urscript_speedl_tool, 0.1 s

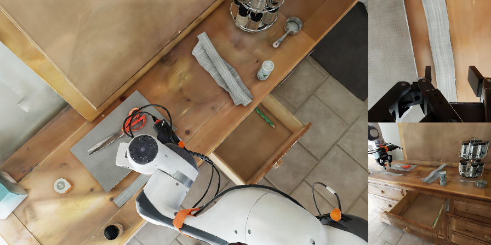R -95 1089 119, -1 100 -1, 58 0 -81, 49. Camera 1160, 0 97 24, 100 0 0

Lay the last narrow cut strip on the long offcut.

speedl(in_tool([-0.031, 0.006, 0.003, 0.01, 0.00, -0.14]), a=5)
rq_move(111)
